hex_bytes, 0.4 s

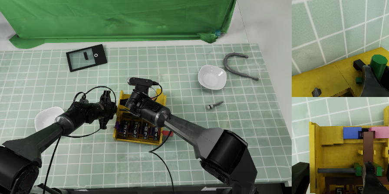R -15 750 330, 3 93 37, 99 2 -13, 25. L -133 795 332, 24 88 41, 12 -45 89, 16. Camera 860, 0 90 44, 100 0 0

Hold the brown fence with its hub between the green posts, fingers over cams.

800800800800800800BF98007F48027977EC81BFFF
